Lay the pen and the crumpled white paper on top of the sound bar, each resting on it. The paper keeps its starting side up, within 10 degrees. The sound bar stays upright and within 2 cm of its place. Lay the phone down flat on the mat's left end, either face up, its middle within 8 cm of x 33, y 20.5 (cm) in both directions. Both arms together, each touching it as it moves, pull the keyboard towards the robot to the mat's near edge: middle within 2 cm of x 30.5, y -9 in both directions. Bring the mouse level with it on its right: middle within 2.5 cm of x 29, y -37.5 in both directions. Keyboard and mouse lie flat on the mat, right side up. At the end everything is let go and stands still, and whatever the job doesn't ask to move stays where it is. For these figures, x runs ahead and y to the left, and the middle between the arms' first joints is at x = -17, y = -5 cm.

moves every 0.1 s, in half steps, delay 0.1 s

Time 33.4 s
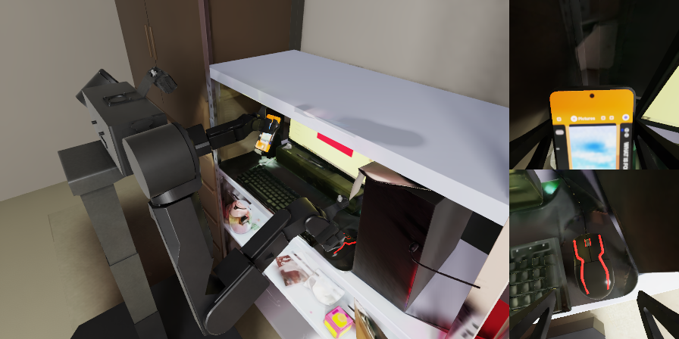C534 R557665409559576528540504408081e478658343 L516649563557543570577502436079e417642510

L415546443459496529490
L426562446460498531490
L429576451462498529490
L434592455462496529490
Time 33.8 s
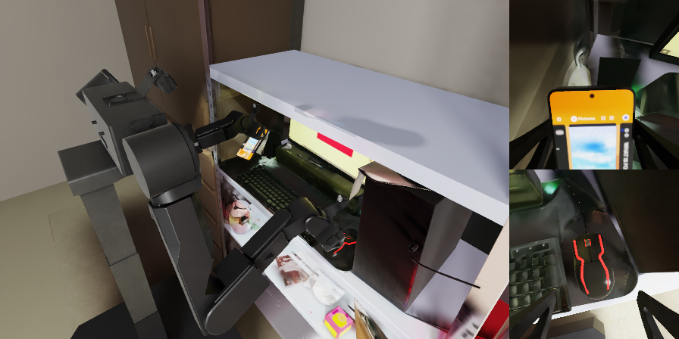C534 R557665409559576528540504408081e478658343 L500658552542573554578501438079e408644511

L439596458464496526490
L455582470473496520490
L466574482481496516490
L479566492489498512490
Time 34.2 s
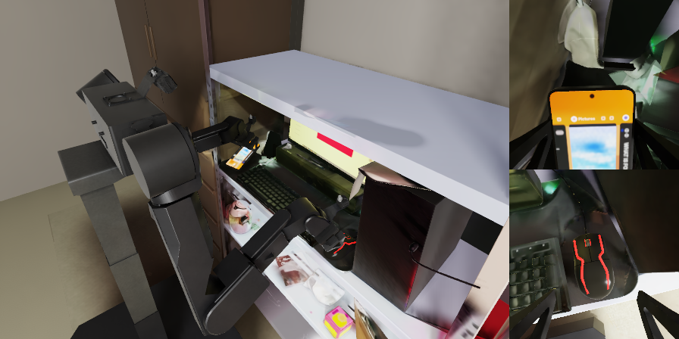C534 R557665409559576528540504408081e478658343 L491671546531587539579499439079e404646510

L484564495492498507490
L489564495494498505490
L490566493494498505490
L491562491491498506490
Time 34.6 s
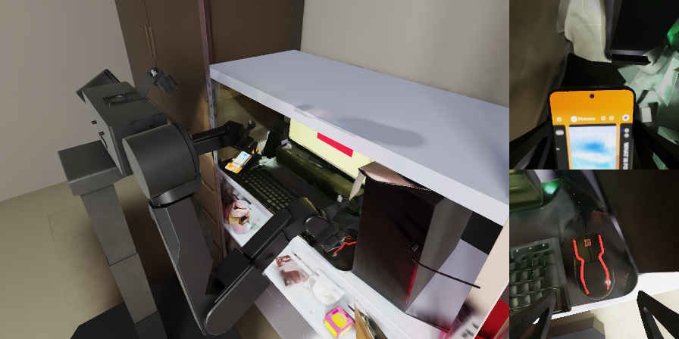C534 R557665409559576528540504408081e478658343 L490677547529587539579501439079e403646509

L491564489491496506490
L489556487491496506490
L487548483490498507490
L489542482491498506514
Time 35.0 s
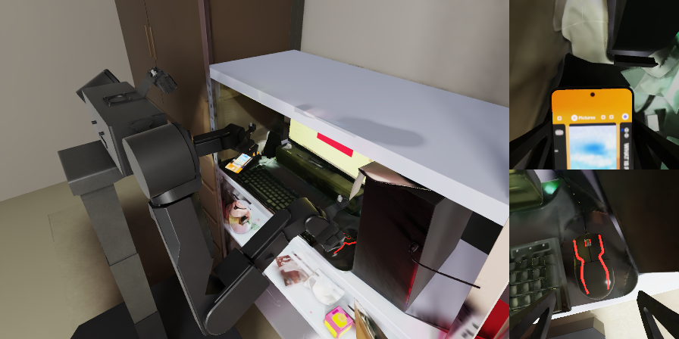C534 R557665409559576528540504408081e478658343 L491680548529587539580501439079e404647509

L487538483491498506511
L489538482491498506508e496504495
L490536483492498504500
L491528489496500505500
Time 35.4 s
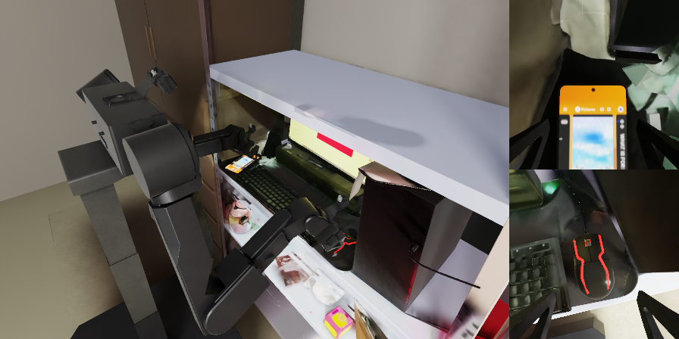C534 R557665409559576528540504408081e478658343 L490683548528588538580500440089e404647508

L493516492
L499506494
L502502497
L502502497
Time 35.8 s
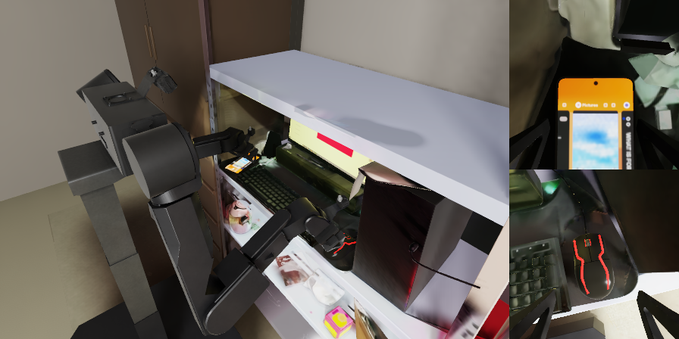C534 R557665409559576528540504408081e478658343 L489685547527589537580501440089e403647508

L502502497
hold
hold
hold
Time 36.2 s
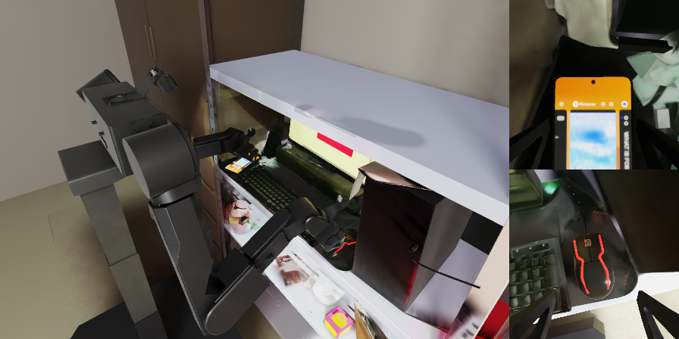C534 R557665409559576528540504408081e478658343 L489685546527589536580500440089e403647508

L498482496
L495466494
L501444478506502495500
L505430466514502491500
L504432446517504487500
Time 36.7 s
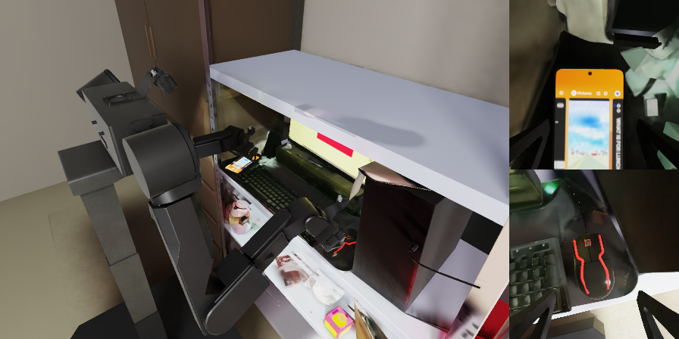C534 R557665409559576528540504408081e478658343 L489681543526589537581500442089e403648507

L507440433518506486500
L508446431515506486500
L515450432513504485500e503506490
L512460449509504487500e504502498
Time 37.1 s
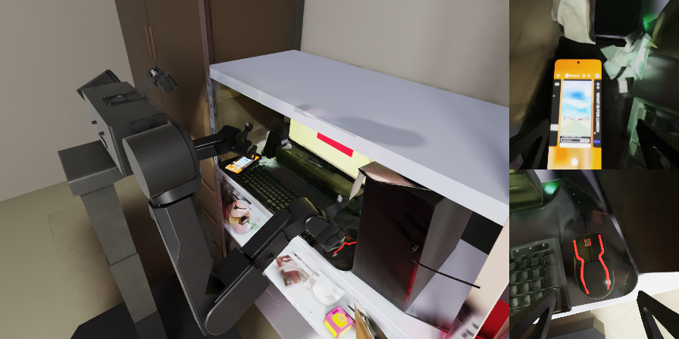C534 R557665409559576528540504408081e478658343 L489671532532583546581501442089e402650505

L508468466508506493500
L499478487505502496500
L500488493
L501492496
